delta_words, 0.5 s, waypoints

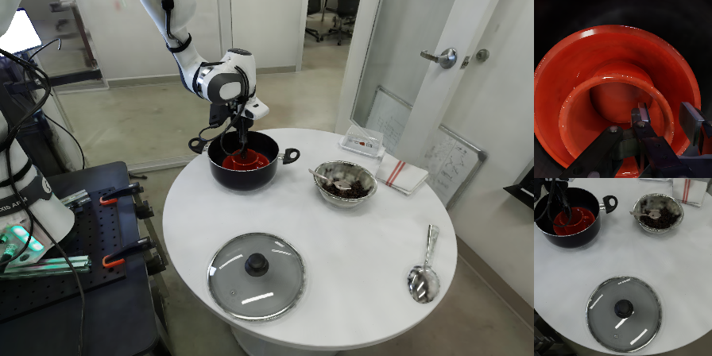R -66 574 826, 0 100 0, -12 0 99, 34. Camera 649, 2 64 77, 100 -3 0

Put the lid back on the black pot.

R up 48 near 5 tipaway 0
